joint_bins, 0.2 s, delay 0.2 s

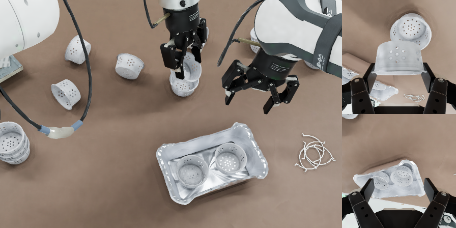R joints 5 -1 12 -124 18 111 11, 436 -197 129, -26 22 -94, -6 -98 -21, 88. L joints -16 53 -44 -56 12 94 -101, 546 -74 104, -34 -22 -91, 80 -58 -16, 68. Camera 2 -2 867, 48 -4 -88, 4 -100 7

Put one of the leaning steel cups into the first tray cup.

125 137 127 142 125 130 102 255 130 125 123 120 121 121 128 80
